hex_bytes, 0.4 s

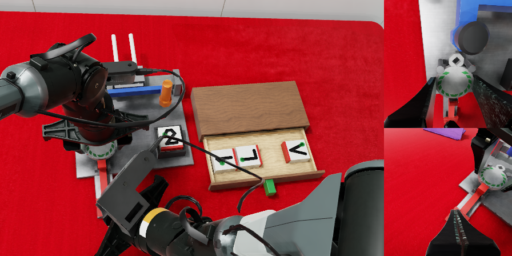R -59 656 204, -60 65 47, 58 -5 81, 0. L -78 651 315, -1 100 6, 98 0 18, 55. Camera 690, 11 87 48, 99 -13 0

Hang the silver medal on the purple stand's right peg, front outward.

800800800800800800FFF7F87F97A07F86227F995A
